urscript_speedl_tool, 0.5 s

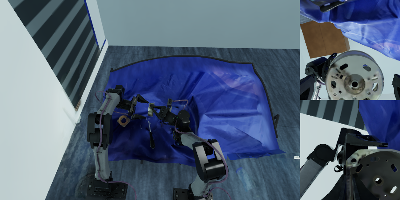R 33 763 474, -84 -5 54, 9 97 23, 6. L -10 808 487, 95 28 -10, 16 -20 97, 90. Camera 1011, 2 82 57, 100 -2 0

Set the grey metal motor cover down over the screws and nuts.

speedl(in_tool([-0.001, 0.001, 0.000, 0.00, -0.01, 0.00]), a=5) # right
rq_move(255) # right
speedl(in_tool([-0.009, -0.001, 0.027, 0.00, 0.00, 0.00]), a=5) # left
rq_move(0) # left
